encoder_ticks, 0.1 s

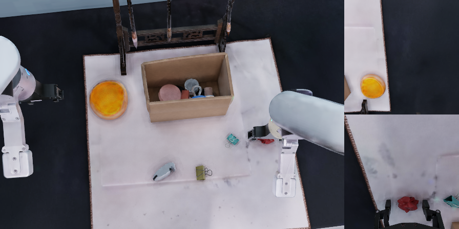R joints 94 34 -127 -82 -24 -27 44, 466 -195 21, 14 -1 -99, 5 100 -1, 59. L joints -107 50 113 -82 24 -50 -56, 513 297 198, 22 0 -97, -5 100 -1, 44. Camera 170 48 999, 35 -1 -94, -4 -100 0
3114,2433,606,1114,1773,1741,2553,59,828,2612,3337,1112,2322,1481,1410,44

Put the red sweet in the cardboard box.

3112,2431,605,1114,1772,1743,2552,60,828,2612,3337,1112,2322,1481,1410,44
